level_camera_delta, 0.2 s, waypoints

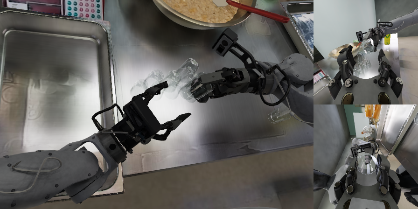R 223 458 269, -98 8 -19, 7 100 5, 53. L 167 456 225, 75 -27 60, 65 18 -73, 69. Camera 704, 24 88 41, 96 -26 0

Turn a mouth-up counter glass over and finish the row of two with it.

R493498497500500502493 L500499498502500499501
